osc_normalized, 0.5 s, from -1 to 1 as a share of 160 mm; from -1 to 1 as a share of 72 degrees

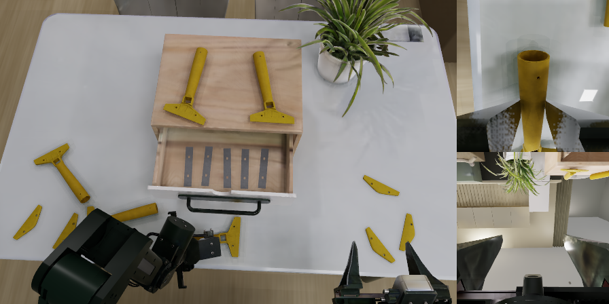R 249 -259 346, 100 1 -6, 0 100 1, 85. L 308 96 29, 36 -16 -92, 93 12 34, 26. Camera 154 -14 969, 39 1 -92, 1 -100 -1

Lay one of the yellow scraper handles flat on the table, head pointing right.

[0.000, 0.000, 0.000, 0.000, 0.000, 0.000, -1.00, -0.003, 0.000, -0.006, 0.000, 0.000, 0.000, -0.03]
